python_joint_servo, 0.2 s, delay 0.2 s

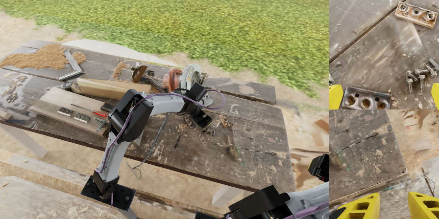R joints -56 77 84 -74 -18 -36, 203 -435 266, 47 -13 -87, -27 -96 -1, 29. L joints -31 121 89 -22 5 6, 449 -56 84, 45 -37 -81, -63 -78 1, 94. Camera -107 -44 777, 60 19 -78, 30 -95 0
right.servo_j([-0.970, 1.339, 1.462, -1.295, -0.319, -0.625])
right.gripper.move(0.029)
left.servo_j([-0.541, 2.107, 1.547, -0.392, 0.083, 0.109])
left.gripper.move(0.094)

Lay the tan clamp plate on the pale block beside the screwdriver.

left.servo_j([-0.578, 2.287, 1.760, -0.338, 0.217, 0.261])
